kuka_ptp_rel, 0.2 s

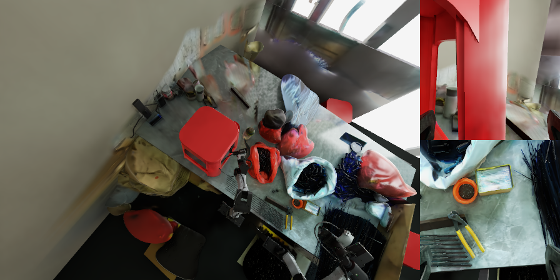R joints -13 77 98 -85 -6 -10, 272 -255 311, 46 1 -89, -2 -100 -2, 98. L joints 26 109 57 74 -21 -2, 439 493 308, 61 70 36, 70 -70 16, 98. Camera 81 469 1316, 24 18 -95, 59 -81 -1

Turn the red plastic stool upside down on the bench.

L: PTP_REL {A1 0.67, A2 2.79, A3 4.22, A4 -1.38, A5 0.46, A6 -0.23}
